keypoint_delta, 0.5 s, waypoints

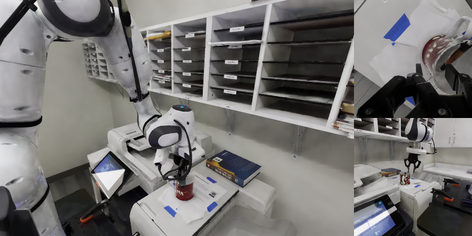R 18 505 603, 1 99 10, 5 -11 99, 40. Camera 616, 0 34 94, 100 1 0

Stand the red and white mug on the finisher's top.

R507538505501501497499500506
